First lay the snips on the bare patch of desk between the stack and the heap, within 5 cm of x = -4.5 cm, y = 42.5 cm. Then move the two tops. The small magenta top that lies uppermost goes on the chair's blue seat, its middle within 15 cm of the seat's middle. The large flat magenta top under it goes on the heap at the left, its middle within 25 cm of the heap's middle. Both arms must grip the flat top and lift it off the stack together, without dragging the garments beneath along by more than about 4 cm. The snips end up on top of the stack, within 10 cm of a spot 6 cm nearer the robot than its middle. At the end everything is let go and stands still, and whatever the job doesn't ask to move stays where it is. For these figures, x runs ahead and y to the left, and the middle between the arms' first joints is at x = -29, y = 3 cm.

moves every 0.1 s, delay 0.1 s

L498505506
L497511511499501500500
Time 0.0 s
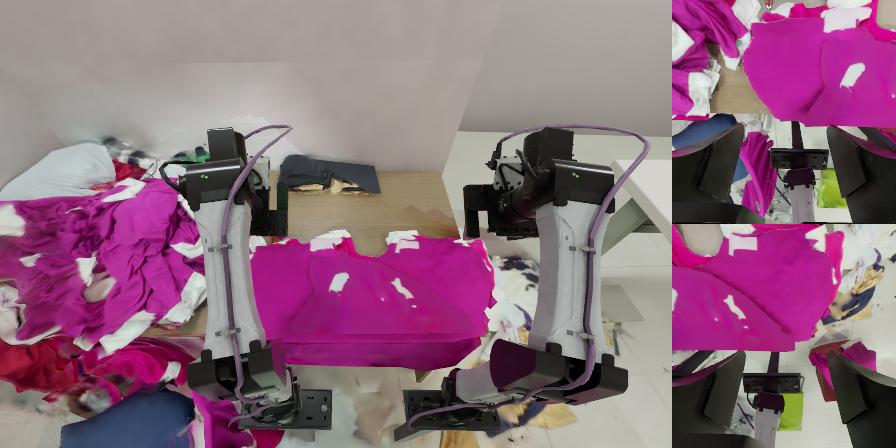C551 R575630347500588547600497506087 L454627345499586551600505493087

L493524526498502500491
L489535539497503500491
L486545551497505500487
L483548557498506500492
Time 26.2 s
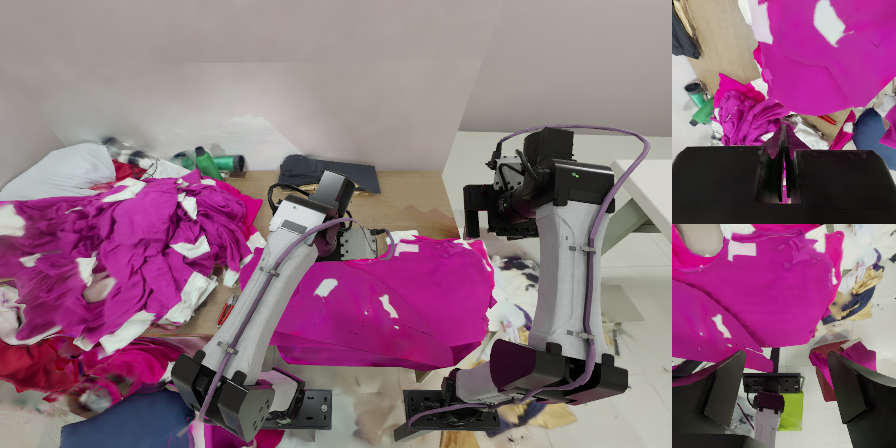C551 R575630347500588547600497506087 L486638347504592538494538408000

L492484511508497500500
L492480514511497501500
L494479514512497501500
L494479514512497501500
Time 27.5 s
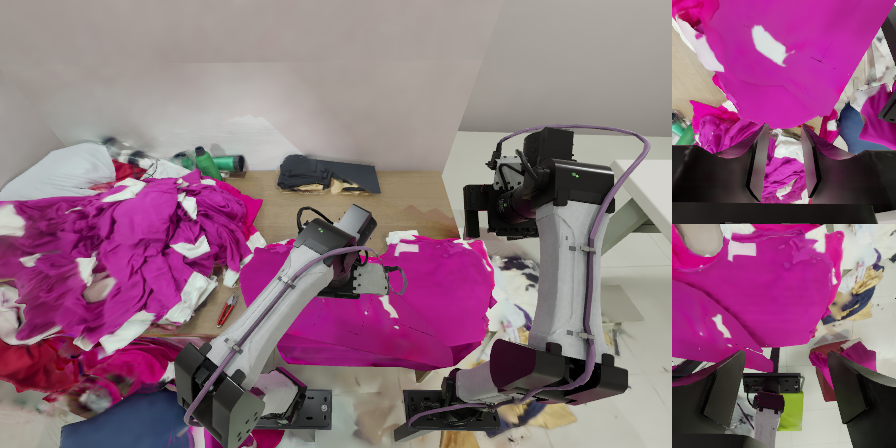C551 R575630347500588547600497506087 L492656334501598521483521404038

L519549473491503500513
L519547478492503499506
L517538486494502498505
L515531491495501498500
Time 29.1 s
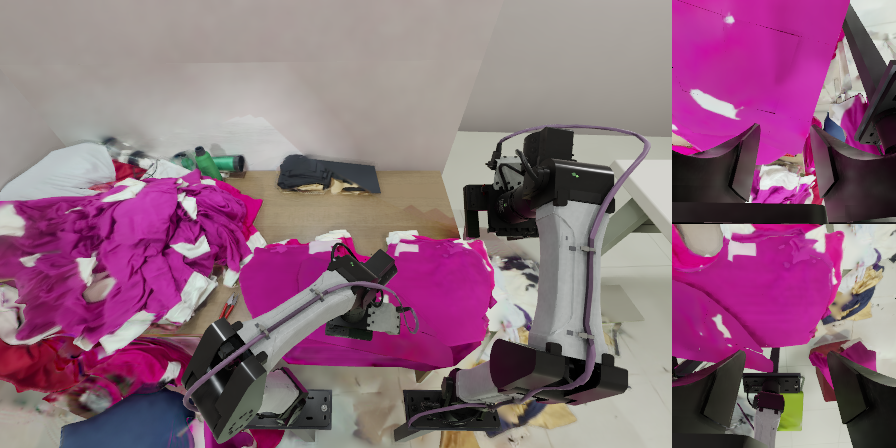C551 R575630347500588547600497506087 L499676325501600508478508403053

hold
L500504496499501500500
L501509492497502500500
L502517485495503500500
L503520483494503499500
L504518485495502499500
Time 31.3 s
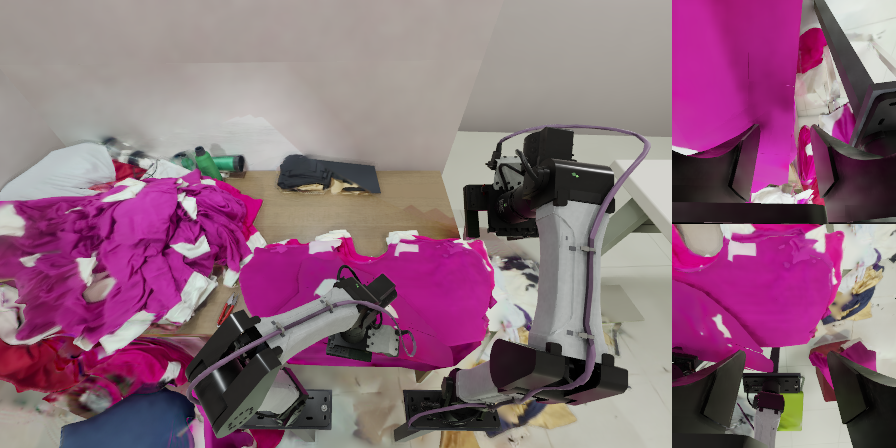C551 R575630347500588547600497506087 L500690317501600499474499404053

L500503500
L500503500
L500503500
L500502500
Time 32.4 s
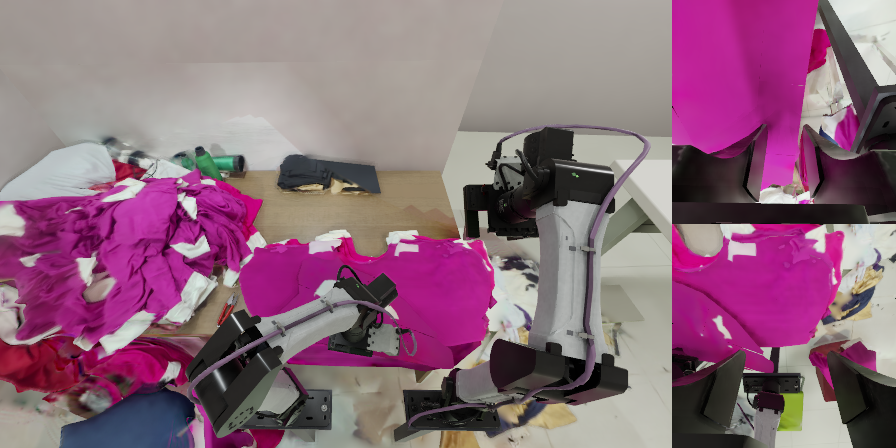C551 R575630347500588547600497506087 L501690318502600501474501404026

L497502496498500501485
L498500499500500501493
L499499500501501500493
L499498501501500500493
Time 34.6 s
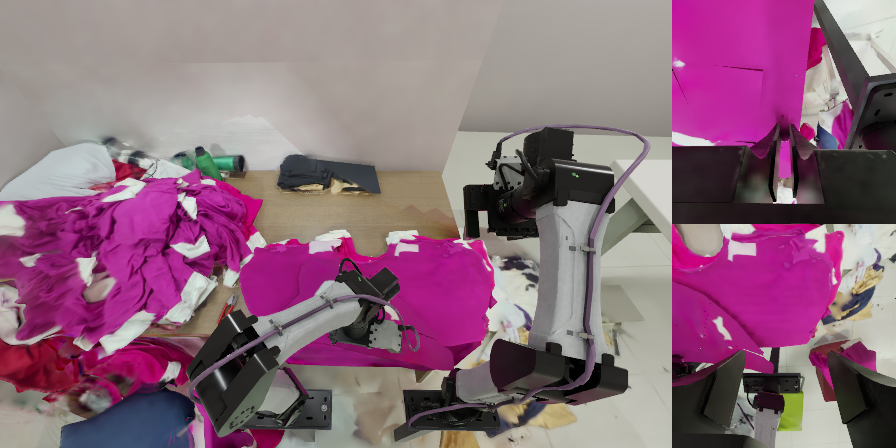C551 R575630347500588547600497506087 L502685318501600499473499404009

L499454513
L498454512501500501493
L497460510
L496466508499501503493
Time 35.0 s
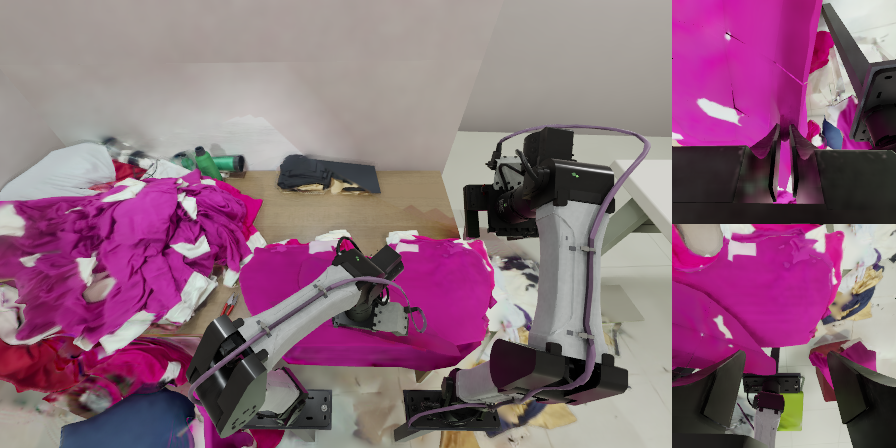C551 R575630347500588547600497506087 L504671323505600503474504404009

L495476505498501504493
L495482505498500504493
L496488503499500504493
L497491504499500503493
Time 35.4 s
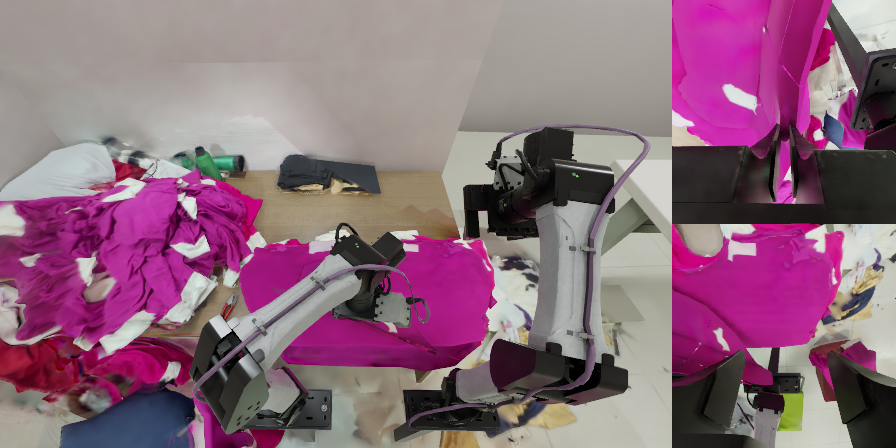C551 R575630347500588547600497506087 L503664324504600502473503404009

L498494504
L498494504
L499494505
L499494505
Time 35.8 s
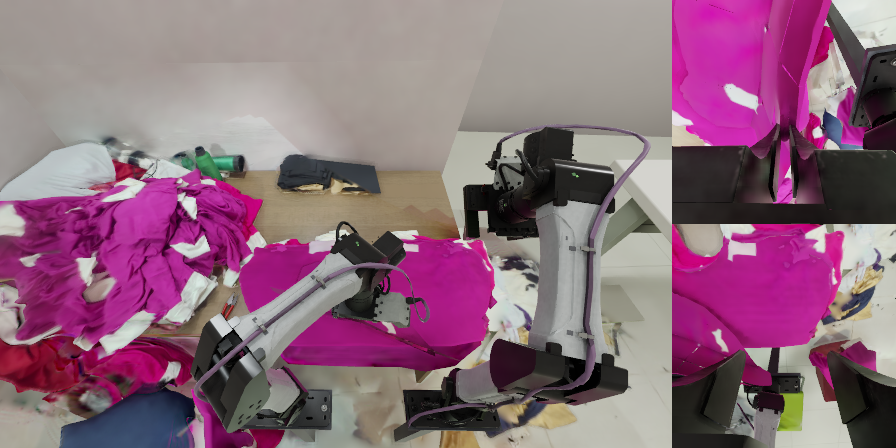C551 R575630347500588547600497506087 L503664324503600501473502404009

L499495504
L499498502
hold
hold
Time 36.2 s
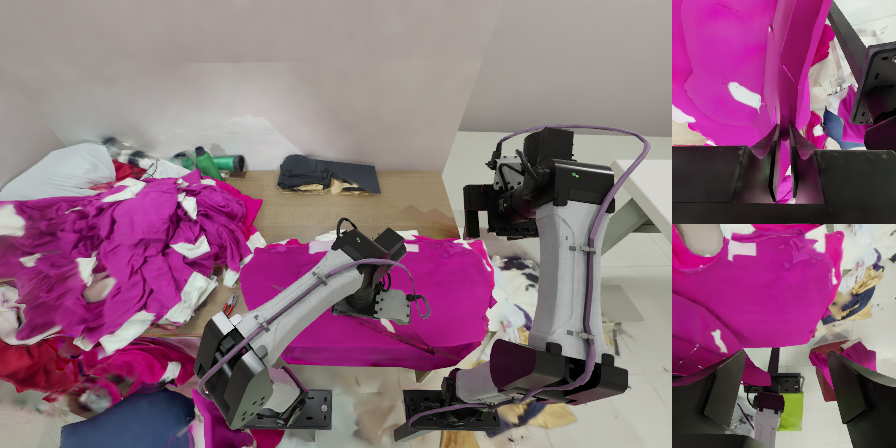C551 R575630347500588547600497506087 L503663325502600501473502404009

hold
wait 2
L501496502501500500493
L501493504502500499493
L501487509504500499493
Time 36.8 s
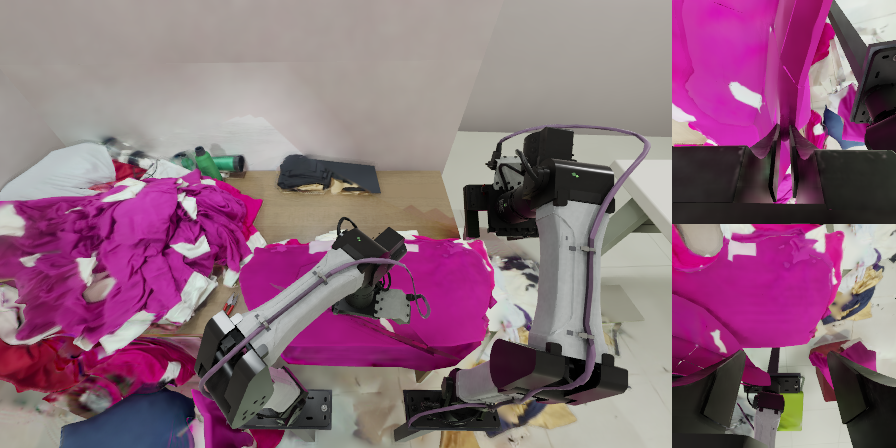C551 R575630347500588547600497506087 L503661326502600502473503404009

L501482511506500499493
L501475516509500499493
L500470519510500499493
L498463525513500499493
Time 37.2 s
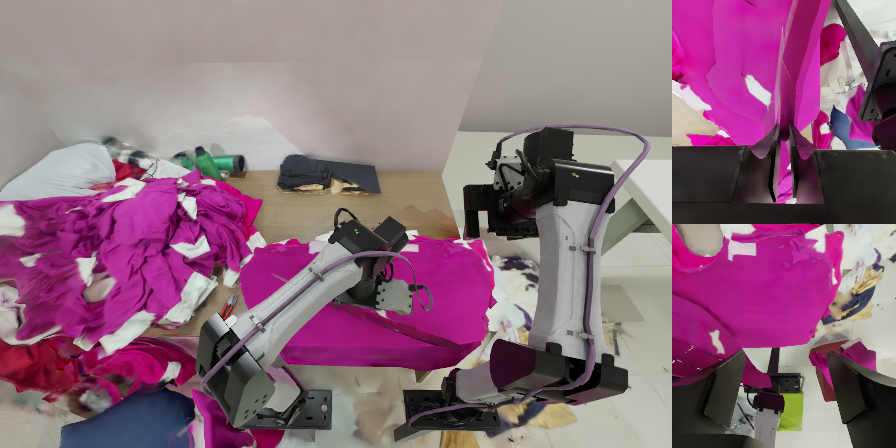C551 R575630347500588547600497506087 L504653330505599511473512404009

L495459529515500498493
L491458531517500499493
L487458532518500499493
L484459533519499499493
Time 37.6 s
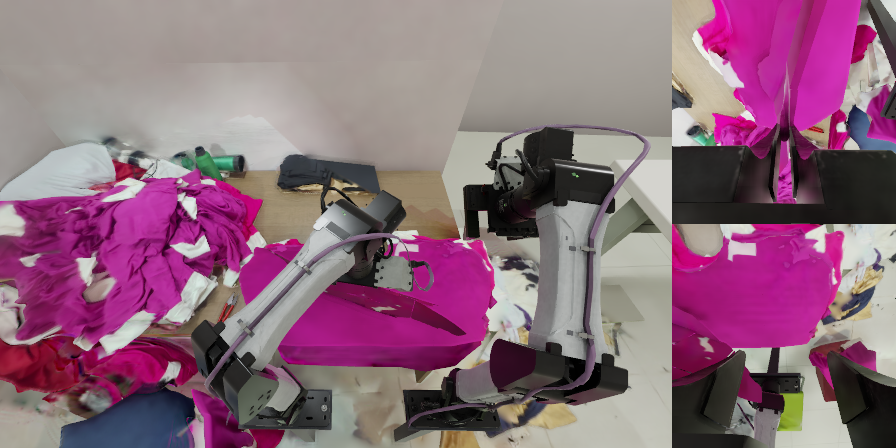C551 R575630347500588547600497506087 L502639339508596527476528407009

L482459535520499498493
L481461534520500498493
L482462532520501498493
L487465529520501497493
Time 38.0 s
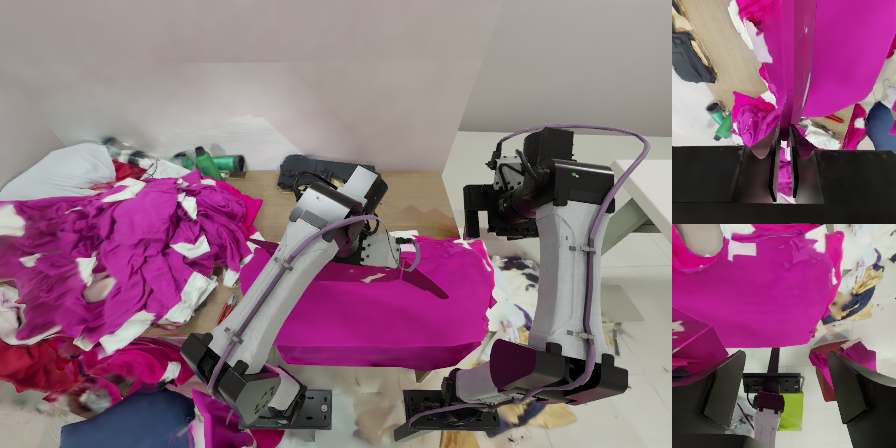C551 R575630347500588547600497506087 L495629346506592538478538410009

L491466528520502496493
L495469524519502495493
L498470520518502494493
L502474516516502494493
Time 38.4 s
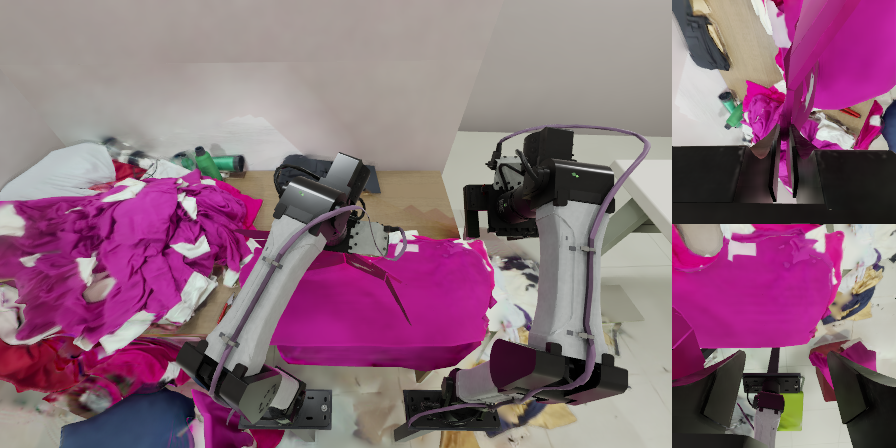C551 R575630347500588547600497506087 L490625351505589545478545413009

L505477513514502494493
L506479512513502494493
L507480512513501494493
L507480511512501494493
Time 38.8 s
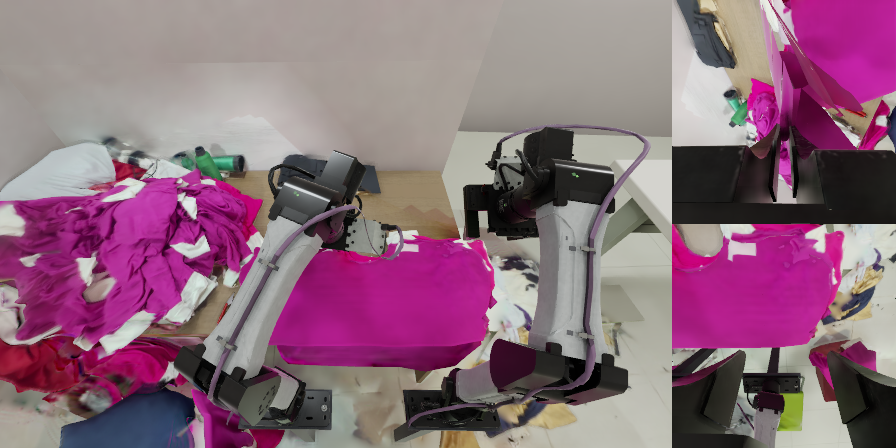C551 R575630347500588547600497506087 L489623352505588547477547415009

L507480510512501494493
L506482509511501495493
L506486508509501496493
L505492507506501497493
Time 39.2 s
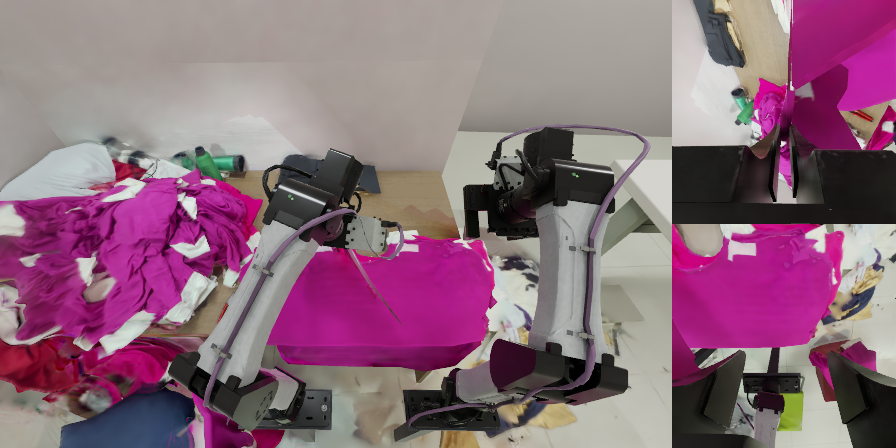C551 R575630347500588547600497506087 L489619352509584554479555419009

L505497507503500498493
L503500505
L502501502
L501502501
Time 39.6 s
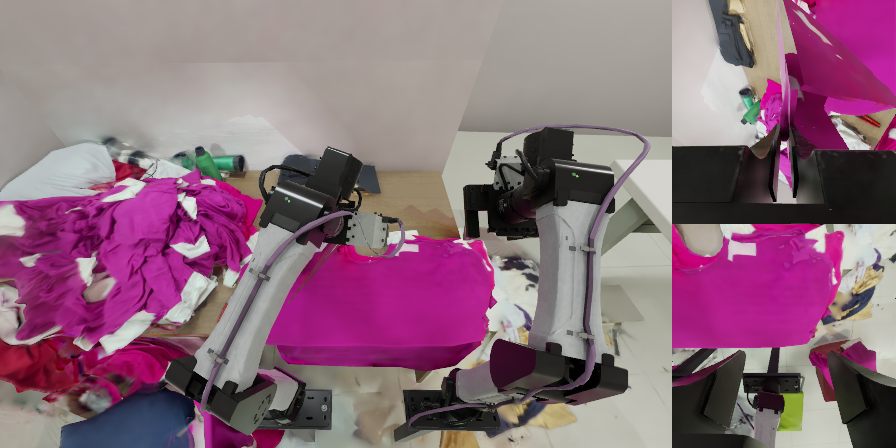C551 R575630347500588547600497506087 L490618353510582557480558421009

L501503500
L500503499
L500503499
L500503499
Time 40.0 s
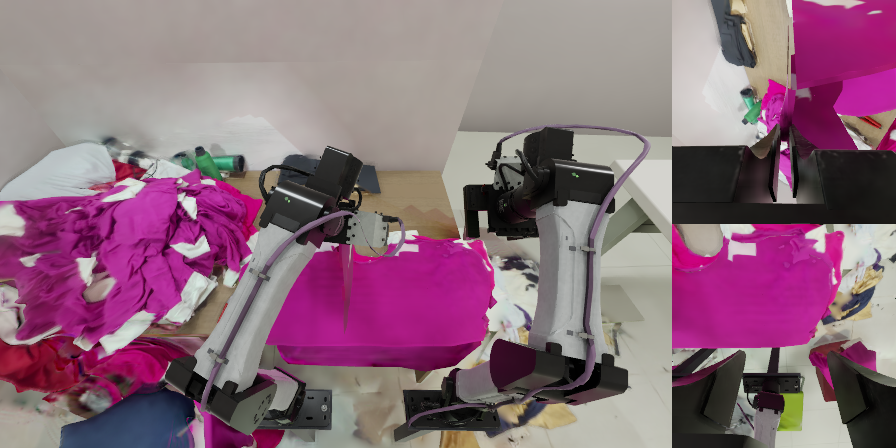C551 R575630347500588547600497506087 L490617354511581557480558421009

L500503499
L500503499
L500503499
L500503500
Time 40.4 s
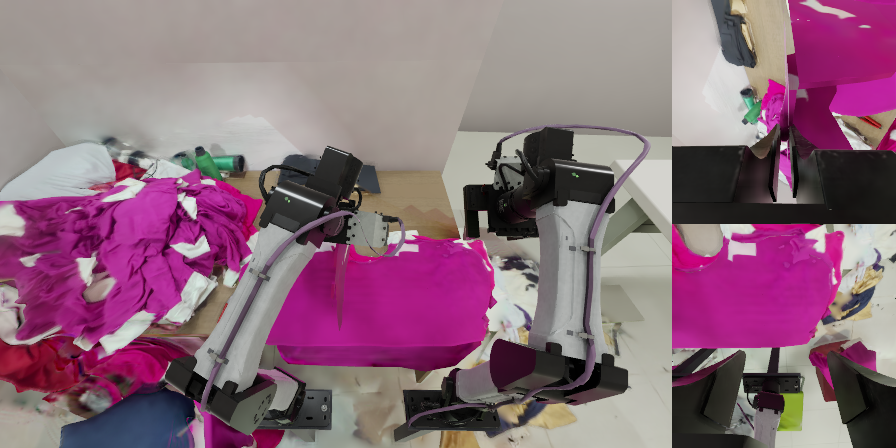C551 R575630347500588547600497506087 L490617354511581557480558421009

L500503499
L500503499
L500502499
L500502499
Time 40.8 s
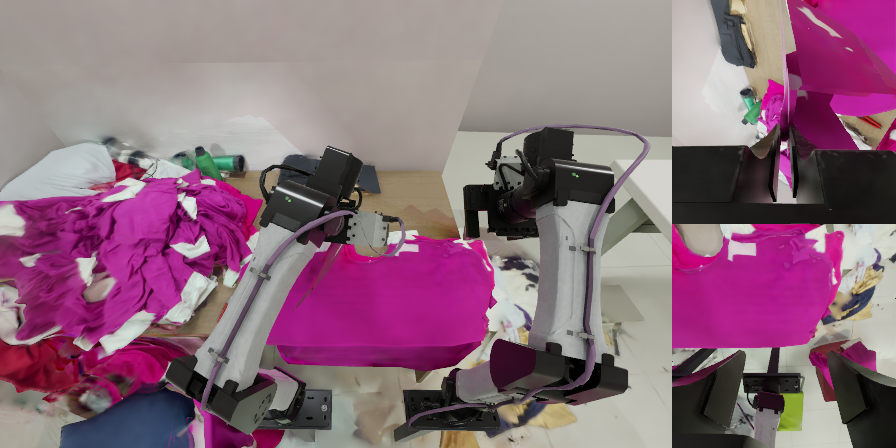C551 R575630347500588547600497506087 L490618354511581557480558421009

hold
hold
hold
hold
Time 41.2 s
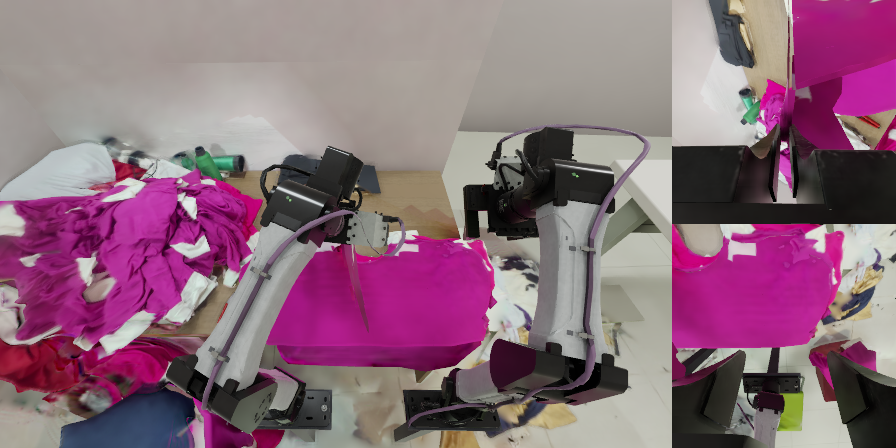C551 R575630347500588547600497506087 L490618354510582557480558421009

hold
hold
hold
hold
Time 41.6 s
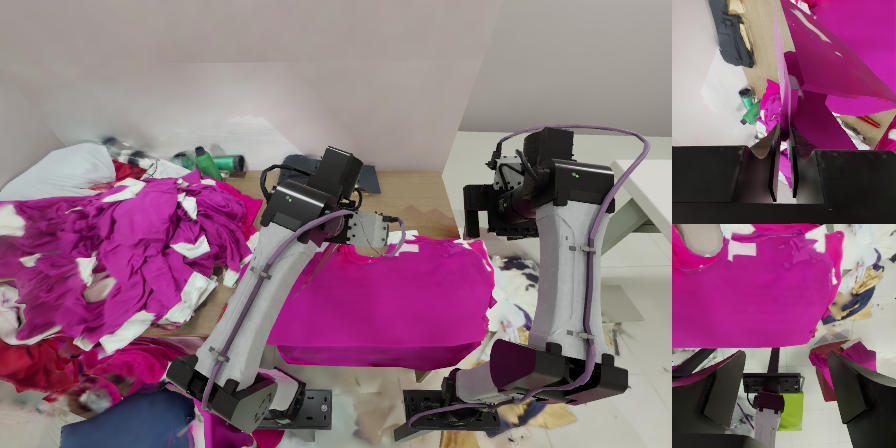C551 R575630347500588547600497506087 L490618354510582557480557421009

hold
hold
hold
hold
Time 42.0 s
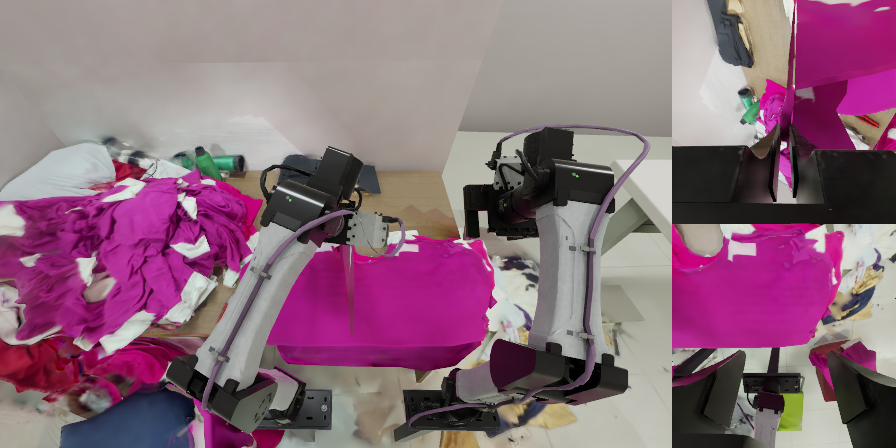C551 R575630347500588547600497506087 L490618353510582556480557420009

hold
hold
hold
hold
